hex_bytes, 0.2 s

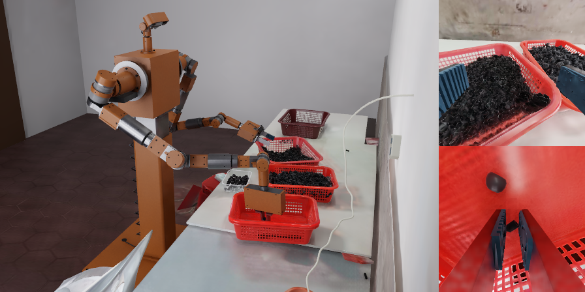R 186 878 1483, 8 100 -2, 84 -8 -53, 12. L 264 738 2105, 88 36 -32, -33 -2 -94, 88. Camera 916, 0 34 94, 100 0 0

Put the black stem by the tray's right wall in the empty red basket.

7EE7F880B800800800EB7800800800800800800000
